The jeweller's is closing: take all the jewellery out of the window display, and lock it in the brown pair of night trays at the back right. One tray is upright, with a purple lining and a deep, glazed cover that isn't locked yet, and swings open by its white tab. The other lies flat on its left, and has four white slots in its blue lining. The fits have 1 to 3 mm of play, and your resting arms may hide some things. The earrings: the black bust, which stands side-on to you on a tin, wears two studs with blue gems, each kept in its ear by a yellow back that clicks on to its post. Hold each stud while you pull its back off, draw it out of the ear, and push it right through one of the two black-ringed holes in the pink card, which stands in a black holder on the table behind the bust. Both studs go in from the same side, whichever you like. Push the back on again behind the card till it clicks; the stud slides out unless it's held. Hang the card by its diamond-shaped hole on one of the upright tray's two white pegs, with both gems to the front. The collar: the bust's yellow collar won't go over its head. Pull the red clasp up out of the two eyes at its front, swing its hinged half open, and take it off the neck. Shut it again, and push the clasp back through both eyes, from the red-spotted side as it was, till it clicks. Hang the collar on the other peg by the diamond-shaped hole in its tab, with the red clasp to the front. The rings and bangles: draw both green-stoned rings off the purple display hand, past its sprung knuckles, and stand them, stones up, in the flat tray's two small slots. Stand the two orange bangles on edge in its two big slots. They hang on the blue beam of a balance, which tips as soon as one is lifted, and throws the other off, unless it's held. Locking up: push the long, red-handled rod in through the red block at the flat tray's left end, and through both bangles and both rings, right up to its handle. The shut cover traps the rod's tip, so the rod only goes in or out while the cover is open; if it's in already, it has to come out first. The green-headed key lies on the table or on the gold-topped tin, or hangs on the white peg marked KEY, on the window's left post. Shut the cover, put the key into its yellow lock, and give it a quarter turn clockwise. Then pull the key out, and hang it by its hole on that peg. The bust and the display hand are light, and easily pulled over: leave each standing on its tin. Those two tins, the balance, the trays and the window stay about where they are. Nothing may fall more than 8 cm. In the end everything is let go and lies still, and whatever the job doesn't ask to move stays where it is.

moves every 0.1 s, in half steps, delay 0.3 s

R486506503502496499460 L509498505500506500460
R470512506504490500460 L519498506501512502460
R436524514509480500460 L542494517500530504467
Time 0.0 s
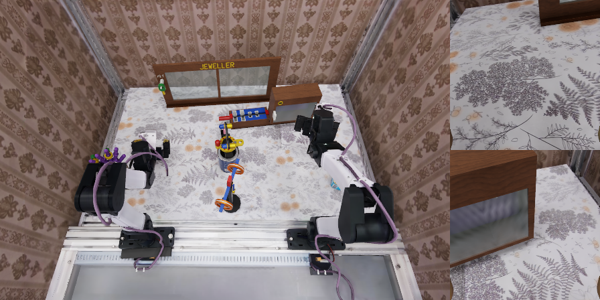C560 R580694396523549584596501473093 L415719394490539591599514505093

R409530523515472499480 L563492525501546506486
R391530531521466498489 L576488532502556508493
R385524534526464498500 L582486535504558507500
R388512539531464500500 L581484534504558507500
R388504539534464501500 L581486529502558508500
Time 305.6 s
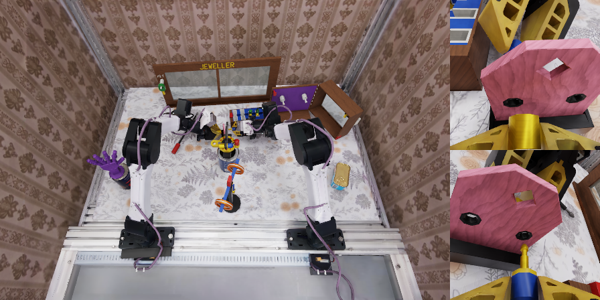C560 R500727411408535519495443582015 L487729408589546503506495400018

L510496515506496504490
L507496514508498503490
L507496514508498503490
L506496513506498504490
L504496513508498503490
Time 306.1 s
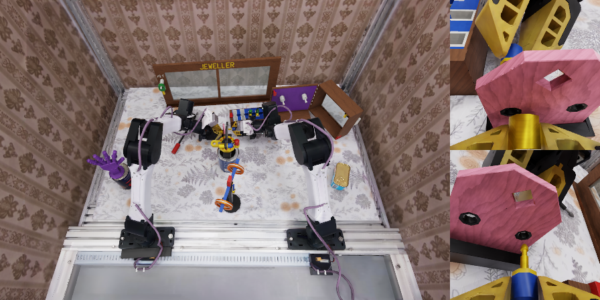C560 R500727411408535519495443582015 L488729407588547503506495400018

L504496513506498504490
L506496513506498504490
L506496513506498504490
L504496513508498503490
L504496513506498504490
L506496513506498504490
L504496513508498503490
L504496513506498504490
L506496513506498504490
L506496513506498504490
L504496513506498504490
L504496513506498504490
L506496513508498503490
L506496513508498503490
L504496513506498504490
L506496513506498504490
L506498513506498504490
L504498513506498504490
L506498513506498504490
L506496513506498504490
L506496513506498504490
L504498513506498504490
L504498513506498504490
L506498513506498504490
L506498513506498504490
L506498513506498504490
L504498513506498504490
L504498513506498504490
L506496513506498504490
L506496513506498504490
L506496513506498504490
L503494512505498502490
L503494512505498502490
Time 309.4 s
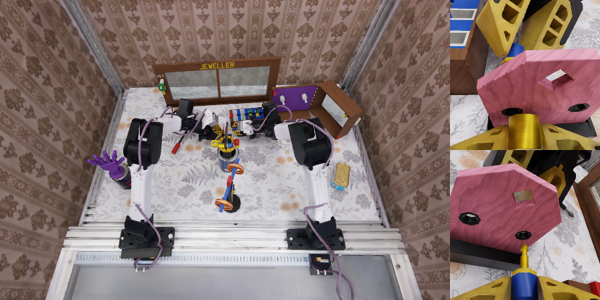C560 R500727411408535519495443582015 L488729408588547503506495400018

L503494512505498502490
L503494512505498502490
L503494512505498502490
L503494512505498502490
L503494512505498502490
L503492512
L504492509
L504492507
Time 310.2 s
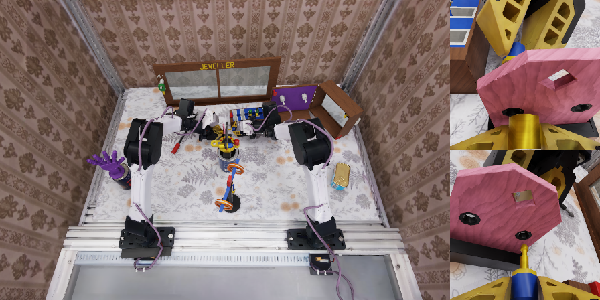C560 R500727411408535519495443582015 L488729408588548504507496400018

L504492507
L504492507504500498490
L503490510
L504490509
L504492509
L503494505
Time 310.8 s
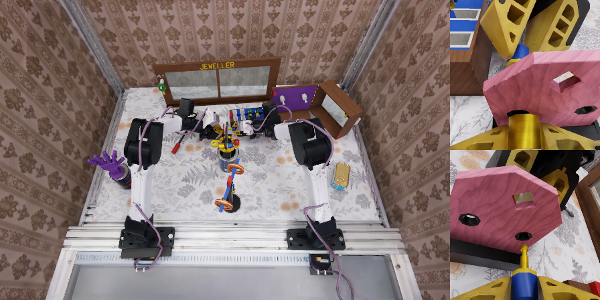C560 R500727411408535519495443582015 L489729409587548505508497400018

L503496505
L502496504
L502496504
L502496504
L502496504
L502496504
L502496504
L502498504
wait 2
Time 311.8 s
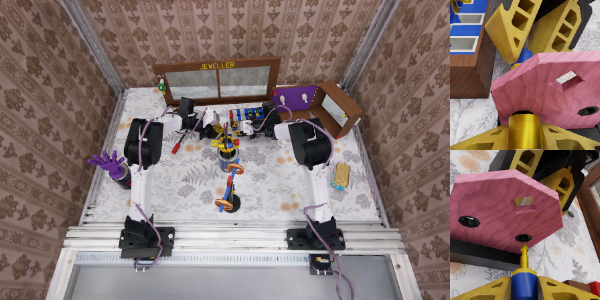C560 R500727411408535519495443582015 L489728409588548506508498400018

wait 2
L502504499
L502506499
L502506499
L502506499
L501506497
L501506497
L501506497
L501508497
L501508497
L501506497
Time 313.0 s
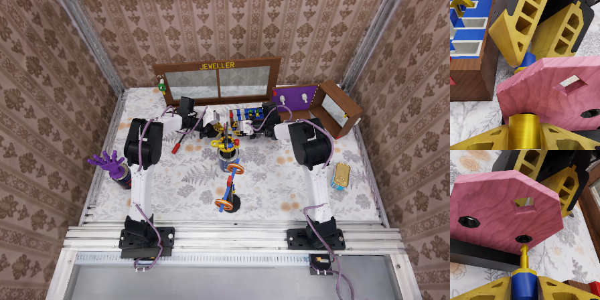C560 R500727411408535519495443582015 L489727410588548506508499400018

L501508497
L501506497
L501508497
L501506497
L501506497
L501508497
L501508497
L501508497
L501508497
L501508497
L501506497
L501506497
L501506497
L500506496
L501506497
L500508496
L500508496
R497500499 L500508496
R497498499 L500508496
R493498499 L500508496
R490498498 L500508496
R487498497502502499490 L500508496
R487498500 L500508496
R485498501 L500508496
R500500500500500500490 L500508496
L500508496
L500508496
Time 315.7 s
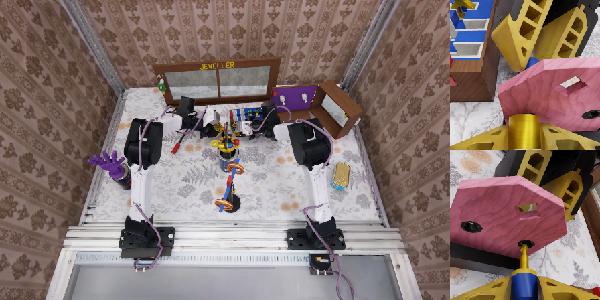C560 R499727411408535519495443582015 L489727410588548506508499400018

L500508496
R502500499 L498508496498500501490
R505500502 L496508497
R507498501 L496506497
R510498502499500503490 L495508498
R509498500 L494508496
R506498499 L495506498
R506498499 L495506498
R506498499 L494508496
R505498497 L494508496
R506498499 L494508496
R506498499 L494508496
R506498499 L494508496
R506498499 L495508498
R506498499 L495506498
R504496500 L496504500
R504498500 L496504500
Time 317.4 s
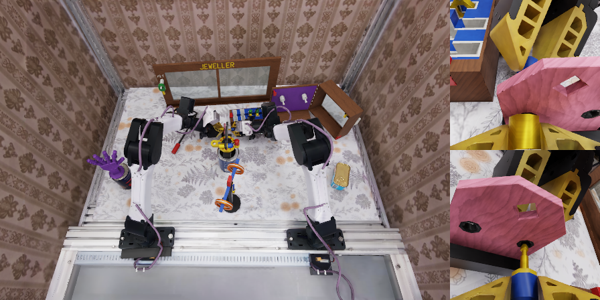C560 R499727411408535519495442582015 L489728410588548506508499400018

L496504500
L496504500
L496504500
L496504500
L497504499
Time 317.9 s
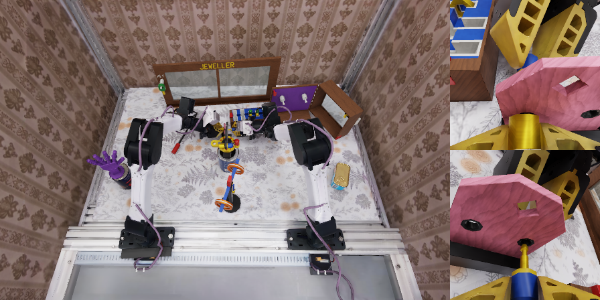C560 R499727411408534519495442582015 L489728410588548506508499400018

L497504499
L499504498
L499504498
L498504496
L499504498
L498504496
L499504498
L499504498
L498504496
L497504499
R497500499 L497504499
R495500498 L499504498
R489500496 L499504498
R485500496 L498504496
R483500497 L499504498
R483498497 L499504498
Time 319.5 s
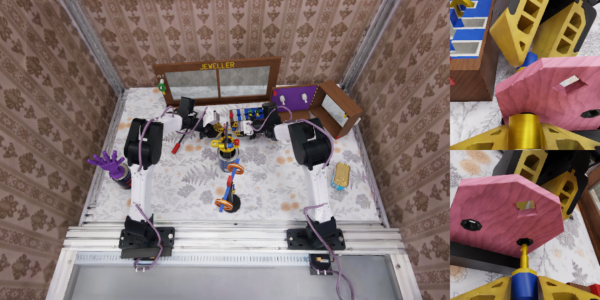C560 R500726411408533519496443582015 L489728410588548506508499400018

R479500497 L498504496
R476500496503500496490 L497504499
R477500498 L499504498
R479500499 L499504498
R480500501 L498504496
